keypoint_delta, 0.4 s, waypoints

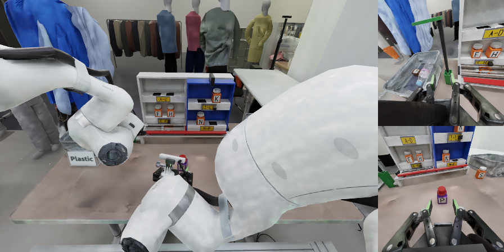R -28 497 445, 21 34 92, 98 -1 -22, 63. L -280 409 616, -29 33 90, 96 9 27, 45. Camera 561, 1 55 83, 100 -2 0

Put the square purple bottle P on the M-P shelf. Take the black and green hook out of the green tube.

R501498501504498500495499501 L513527511498475505506487506
